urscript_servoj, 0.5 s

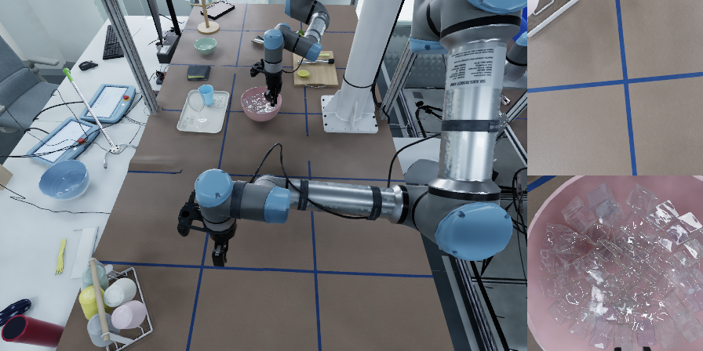R joints 24 -39 89 -93 108 101, 370 42 105, -3 9 -100, -46 -89 -6, 22. L joints -89 -89 -95 -92 -136 0, 494 806 232, 3 1 -100, -8 -100 -1, 88. Camera 366 1113 1017, 3 -58 -82, -100 -4 -1
servoj([0.4139, -0.6824, 1.5535, -1.6290, 1.8919, 1.7607]) # right
rq_move(192) # right
servoj([-1.5490, -1.5465, -1.6587, -1.6096, -2.3653, -0.0002]) # left
rq_move(0) # left

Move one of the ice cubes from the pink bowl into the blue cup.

servoj([0.4354, -0.6288, 1.6001, -1.7827, 1.8761, 1.7204]) # right
rq_move(255) # right
